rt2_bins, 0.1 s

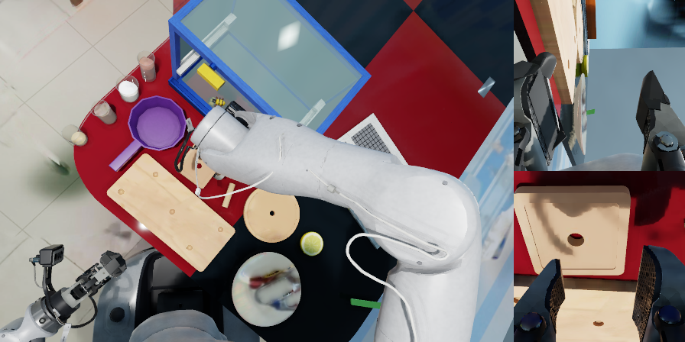R 401 -69 70, 0 0 -100, -60 -80 0, 44. L 174 145 58, 62 -79 1, -1 0 100, 46. Camera 297 3 846, 10 -22 -97, -2 -97 22

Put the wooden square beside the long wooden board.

0 125 128 123 127 128 128 162 128 128 128 128 128 128 157
